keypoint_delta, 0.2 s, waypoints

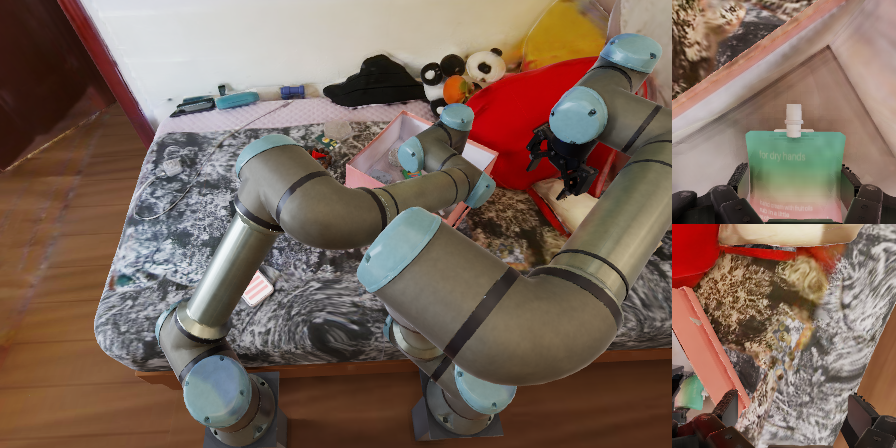R 437 664 553, -1 100 0, 41 0 -91, 88. L 264 922 718, 0 100 0, -94 -1 -33, 73. Camera 980, -2 82 57, 100 3 0

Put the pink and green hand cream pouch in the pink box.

R500500500499500500500500500 L499517500540501513463499487
